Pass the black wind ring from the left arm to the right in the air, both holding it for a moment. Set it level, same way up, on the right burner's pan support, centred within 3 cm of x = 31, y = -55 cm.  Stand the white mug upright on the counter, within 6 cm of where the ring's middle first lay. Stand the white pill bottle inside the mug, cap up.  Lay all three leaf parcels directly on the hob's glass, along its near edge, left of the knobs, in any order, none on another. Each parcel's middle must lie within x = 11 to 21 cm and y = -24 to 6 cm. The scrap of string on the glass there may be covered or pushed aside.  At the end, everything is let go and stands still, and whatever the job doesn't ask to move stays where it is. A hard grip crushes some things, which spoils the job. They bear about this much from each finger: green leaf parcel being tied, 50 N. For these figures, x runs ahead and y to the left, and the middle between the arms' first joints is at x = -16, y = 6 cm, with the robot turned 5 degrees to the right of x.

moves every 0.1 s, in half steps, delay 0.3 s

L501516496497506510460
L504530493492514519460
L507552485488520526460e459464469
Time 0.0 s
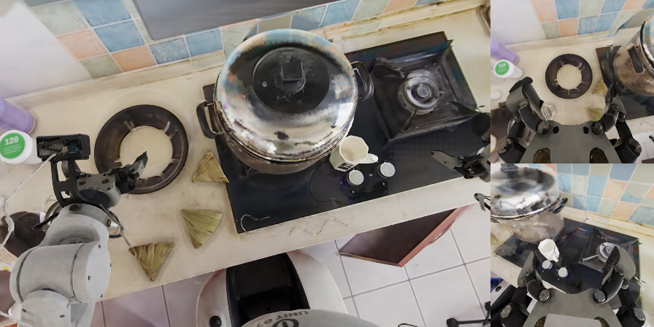C576 R606654307441528575579501562121e623664188 L436649291493558582600499509120e417659180

L507564483487522528460e455456463
L506566481486522531463
L507560483487522529477
L507548485487524528492
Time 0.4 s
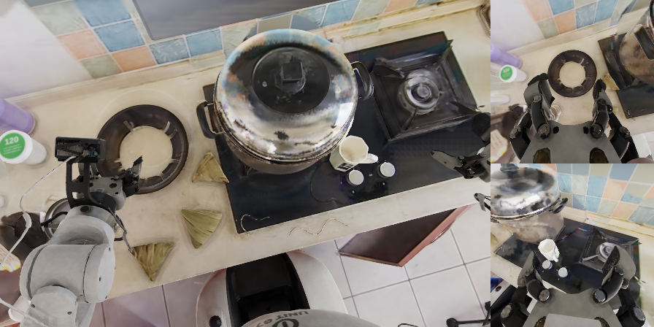C576 R606654307441528575579501562121e623664188 L436655289494560580599513498070e413656177

L504542487487524529500e471462493
L502538488489524530500e471462499
L503538490491524531500
L504542489489522530500
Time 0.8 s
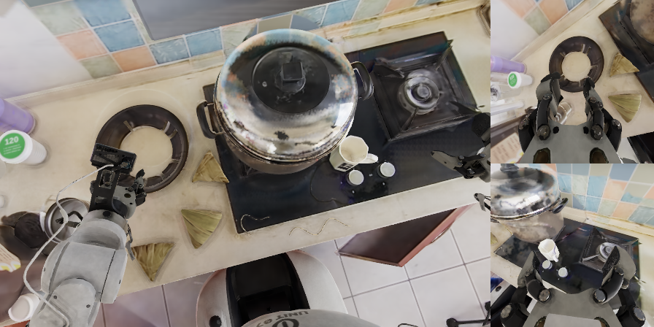C576 R606654307441528575579501562121e623664188 L438666286493566575593532480040e408650173

L506546487489522528500
L506548487489524530500
L507552485487524529500
L507554485487522529500
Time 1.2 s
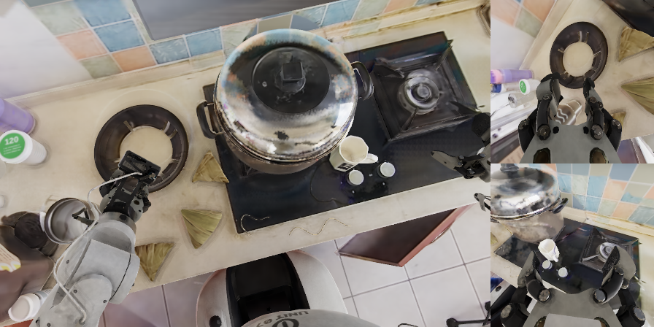C576 R606654307441528575579501562121e623664188 L438674284490569572579549463040e404645173

L507556485489522530500
L509558486487522528500
L509554486488520526500
L505534491493512517500
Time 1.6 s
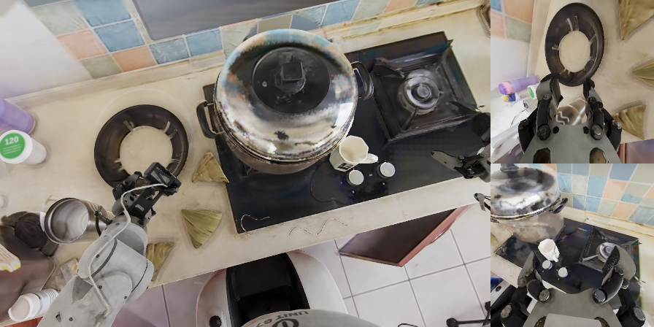C576 R606654307441528575579501562121e623664188 L439684282486572568559561447040e403644174

L507528492494510513500
L504528493495510515500
L504528493494510513500
L504524493495508511500e498498508
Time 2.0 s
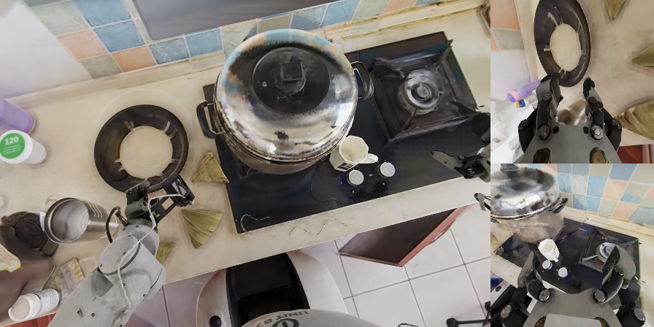C576 R606654307441528575579501562121e623664188 L440692279483574565542565437040e404645175

L501518496497506510500
L501516496496506507500
L501514496496506507500
L501508498
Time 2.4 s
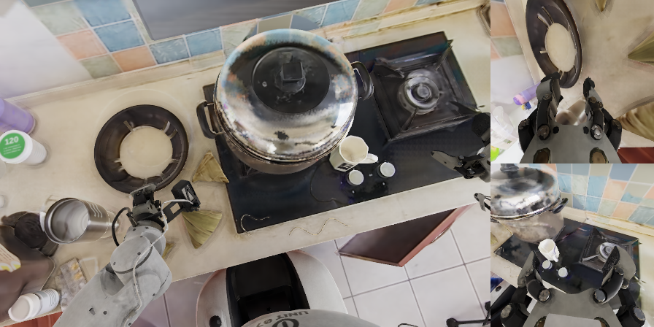C576 R606654307441528575579501562121e623664188 L441697278480574564532566433040e404646177

L502508499499504504500
L501510498498504506500
L503512497498504506500
L502508499
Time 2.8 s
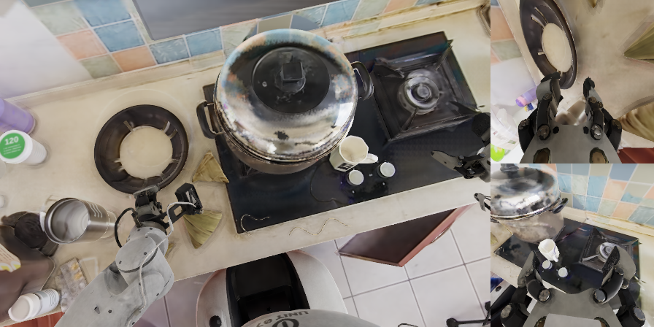C576 R606654307441528575579501562121e623664188 L441700277479575563527566430040e404646177

hold
hold
hold
hold
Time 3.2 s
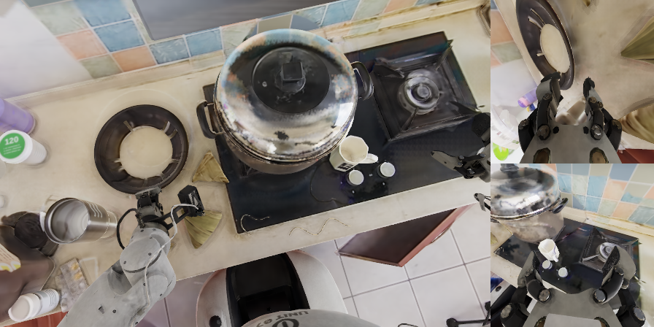C576 R606654307441528575579501562121e623664188 L441701277478575563524567429040e405646178

L496520513
L490540524
L487548529
L486546533
L489534528
L492526519
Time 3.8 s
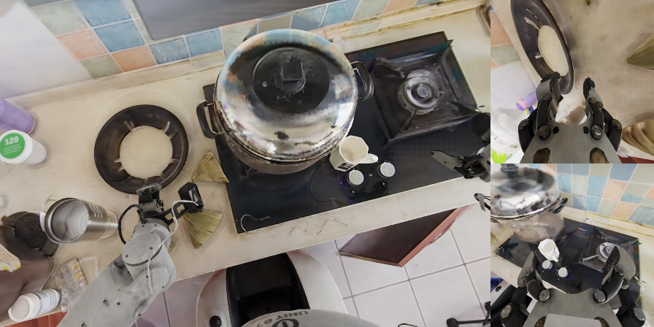C576 R606654307441528575579501562121e623664188 L440706280478575563524567429040e406648179

L496514511500500500460
L498508508500500500460
L499504504500500500473
L501506498498500499490
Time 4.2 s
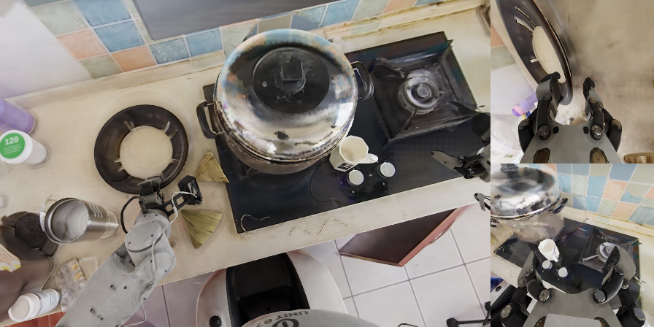C576 R606654307441528575579501562121e623664188 L438712285478575563524567429033e408650182

L501506496498500499490
L501506496498500499490
L499496496
L499486496
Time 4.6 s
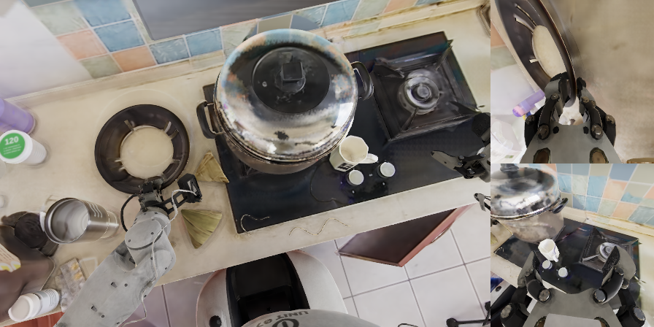C576 R606654307441528575579501562121e623664188 L438712286478574563524567430010e408651182

L499468498
L499450504
L500436508
L498434508
L498456508
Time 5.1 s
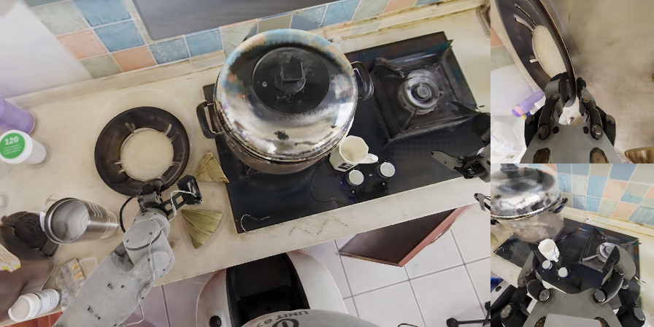C576 R606654307441528575579501562121e623664188 L438710285478576561524565428010e408650182

L498478508
L499492504
L499492504
L499492504
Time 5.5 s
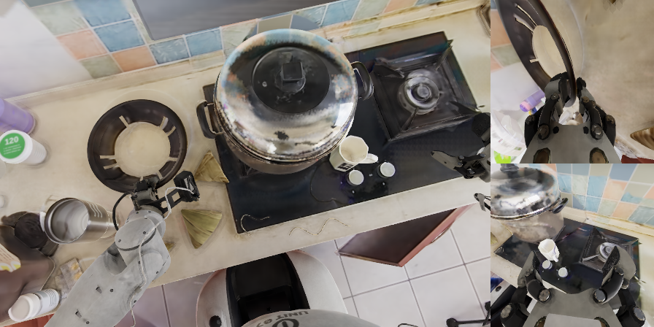C576 R606654307441528575579501562121e623664188 L438701285478575562524566429010e406648183

L499494502
hold
hold
hold
hold
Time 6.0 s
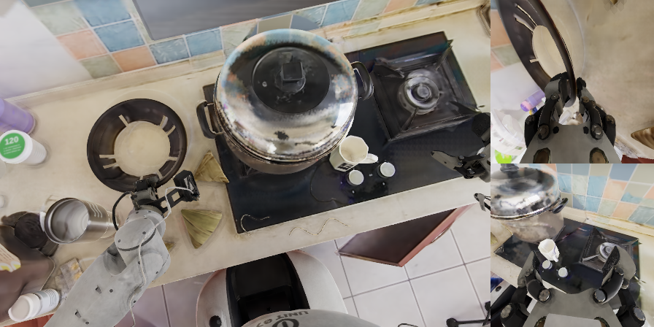C576 R606654307441528575579501562121e623664188 L438701286478575562524566429010e406647183

R498492499493502502460 L500470500501504496490
R496486501486502504460 L502440499502506492490
R496486499489500501460 L501442504506504495490
R494482500489502501460 L503442503505502497490
R489474501487504502463 L507438498502502494490
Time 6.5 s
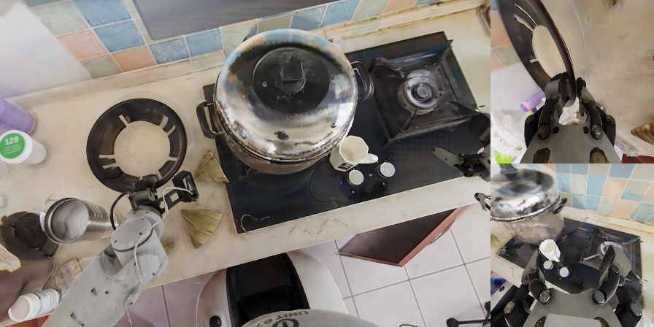C576 R606653307441530575579505561099e624663189 L439697285481576563524565428010e405646182

R484468499485502502477 L508422502506504494490
R490478499489502501492 L505446504506502495490
R483466501487502502500 L511430504506504495490
R474452503479506506500 L518404501504506493490
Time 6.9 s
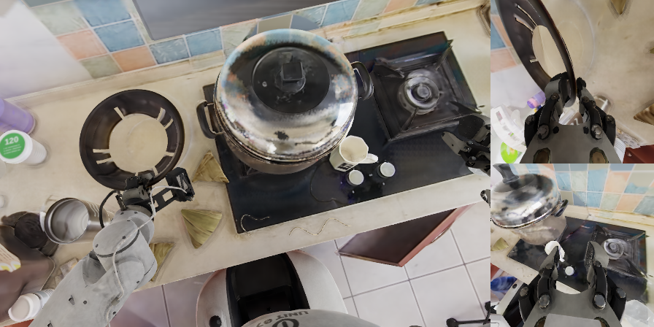C576 R604649307442535573580513558046e629659190 L440685285485575565526566430010e402642182

R472448502482504505500 L520394508508508494490
R479458502484502504500 L520412508507508496490
R482464503486504506500e535458523 L523424507507508498490e487468523
R487474502493502504500e526466510 L515446507504506499490e486466517
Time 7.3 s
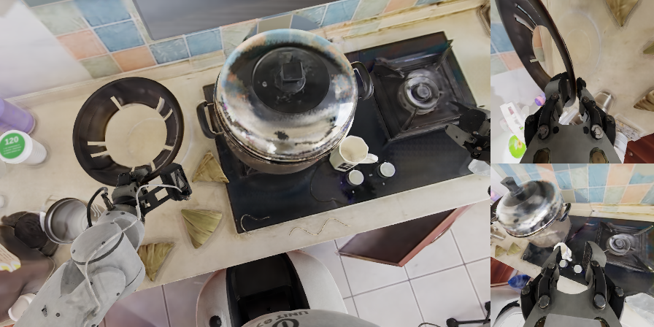C576 R600642307443542570582523553041e635654195 L442670285490574567527567431010e400637183

R490482499491502501500 L521450506504510499490
R487478500486504504500 L532446506504514499490
R483472501486504506500 L539434508506518500490
R489480503491502503500 L527454508504512499490e492468519
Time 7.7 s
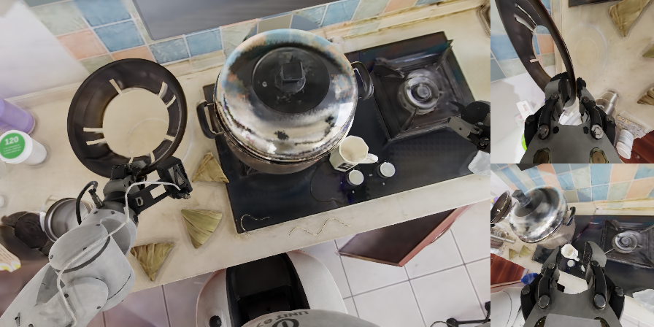C576 R597636307443546568582531548041e641648199 L446656286495571570525569432010e398632187

R493482502491502503500 L533458508506516502490e491466522
R491480501486504506500 L543456509505522506490
R487474502486504506500e520460523 L555448511505526504490
R491484503491502503500e515470513 L535466509504514501490
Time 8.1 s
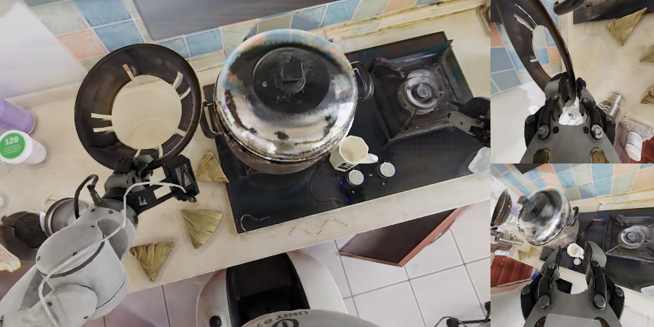C576 R595632307442550564582538543041e644643203 L453646287503569572518571431010e397629192

R491488503489502503500 L537472509503516503490e498468527
R487482502482504505500 L553470510501524504490e500460535
R487482502484504504500 L545470510503520505490
R486480504482504505500 L546472512503518505490
